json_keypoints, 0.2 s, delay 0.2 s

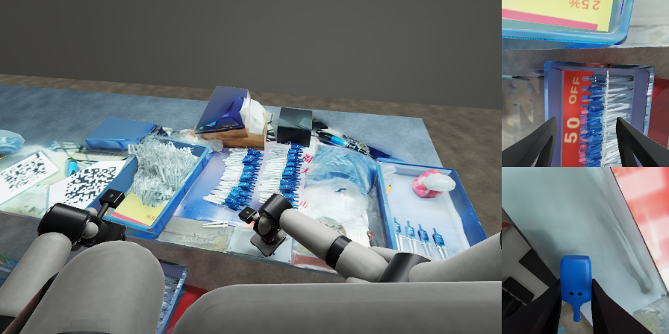R 408 39 38, 8 11 -99, 73 -69 -1, 25. L 382 451 161, 34 6 -94, -21 -97 -13, 50. Base. Camera 63 58 763, 69 3 -73, 0 -100 -4
{"right": {"points": [398.0, 26.1, 156.9, 391.8, 54.5, 38.4, 424.5, 23.6, 37.8]}, "left": {"points": [341.2, 444.2, 273.5, 374.4, 417.1, 156.0, 388.8, 484.9, 165.3]}, "base": [0.0, 0.0, 0.000]}

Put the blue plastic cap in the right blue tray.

{"right": {"points": [399.6, 26.5, 192.7, 403.4, 46.9, 74.0, 418.0, 33.2, 73.8]}, "left": {"points": [341.1, 444.2, 273.4, 374.4, 417.3, 156.0, 388.9, 485.1, 165.4]}, "base": [-0.3, -0.1, 0.001]}
